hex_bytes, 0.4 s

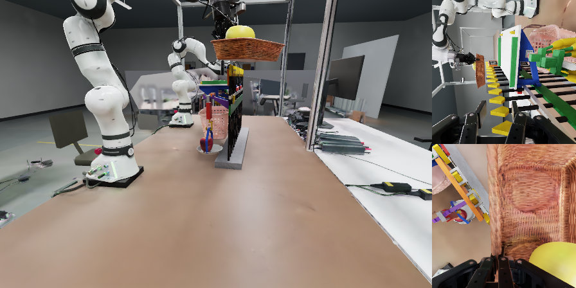R 44 -114 934, 14 98 -11, 71 -18 -68, 5. L 124 -44 1681, -3 21 -98, 1 98 21, 43. Camera 454, 0 32 95, 100 0 0

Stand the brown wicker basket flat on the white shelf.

8CE6696857F981375CFEF80B7F97FB80080080080F
